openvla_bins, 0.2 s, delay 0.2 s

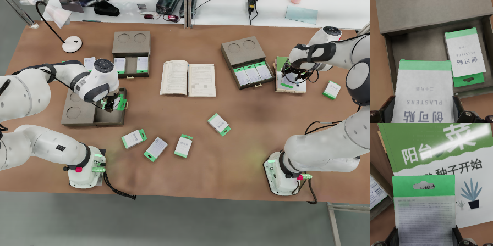R 611 -264 1132, 0 35 94, 94 33 -12, 66. L -385 -105 1037, -25 31 92, 16 -92 36, 72. Camera 1073, 0 -35 -94

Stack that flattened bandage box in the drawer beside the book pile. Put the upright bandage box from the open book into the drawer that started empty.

92 102 138 129 112 84 193 116 138 146 129 107 126 209
